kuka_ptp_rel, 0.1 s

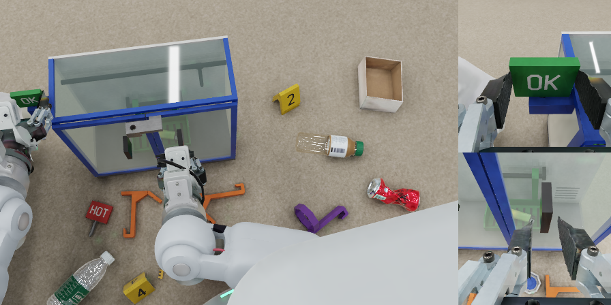R joints -41 87 -36 93 54 -17 82, 463 76 256, 78 -9 -62, -11 -99 0, 25. L joints 52 -31 -5 -104 -62 16 -18, 599 331 372, 90 -11 -42, -12 -99 0, 56. Camera 103 66 1172, 34 -9 -94, -25 -97 0

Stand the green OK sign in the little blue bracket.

R: PTP_REL {A1 -0.34, A2 0.18, A3 0.85, A4 -0.02, A5 -0.34, A6 -0.57, A7 -0.55}
R: GRIP(0.0)
L: GRIP(69.8)
